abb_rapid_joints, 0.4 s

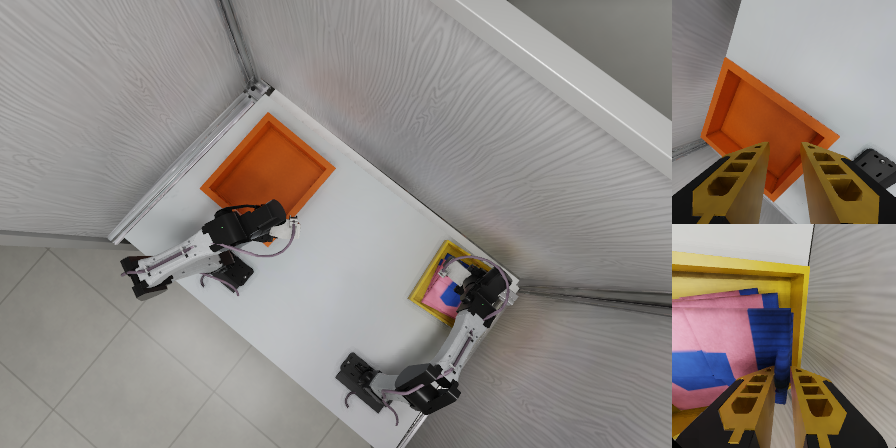R joints -4 112 87 -40 -4 -99, 467 -333 98, 42 4 -91, 90 9 42, 12. L joints -25 64 67 -72 -4 37, 218 226 209, 36 -7 -93, -82 -51 -27, 29. Camera 235 24 1254, 8 6 -100, 63 -78 0
T_ROB_R: MoveAbsJ [-4.3,112.3,86.7,-39.9,-3.7,-98.8], vmax, fine, tool0;
T_ROB_R: g_MoveTo 11.6;
T_ROB_L: MoveAbsJ [-24.5,64.2,67.0,-72.0,-4.4,36.6], vmax, fine, tool0;
T_ROB_L: g_MoveTo 29.2;

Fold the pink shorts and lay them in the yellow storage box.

T_ROB_R: MoveAbsJ [-2.9,127.8,103.3,-52.3,-1.5,-97.4], vmax, fine, tool0;
T_ROB_R: g_MoveTo 0.0;
T_ROB_L: g_MoveTo 29.7;
